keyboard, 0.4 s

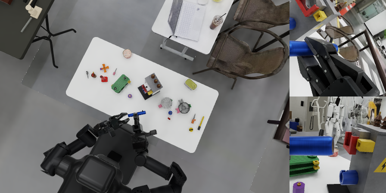R -62 1174 -19, -15 28 95, 22 95 -24, 24. L -127 1178 -33, 87 28 42, 26 47 -84, 38. Camera 1383, 0 100 10, 100 0 0

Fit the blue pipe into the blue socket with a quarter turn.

R> x11 L> d11 f3 w5 x1
